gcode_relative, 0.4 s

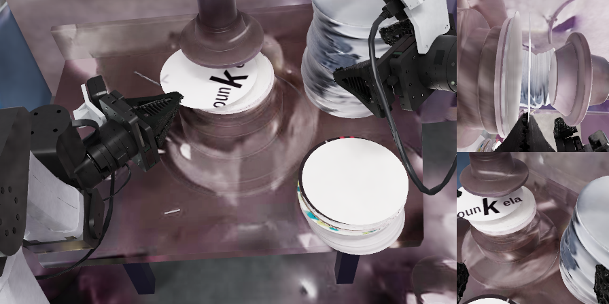R 378 -95 227, 57 70 -44, 77 -64 -2, 93. L 381 151 149, 75 -66 -2, 3 1 100, 1. Camera -118 1 705, 59 10 -80, 6 -99 -8

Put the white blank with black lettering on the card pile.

T1 G91 G1 X-1.1 Y0.4 Z-0.9 A0.1 B0.1 C0.2 S93.7
T2 G91 G1 X-0.5 Y0.4 Z-7.5 A-0.3 B0.0 C0.1 S33.3
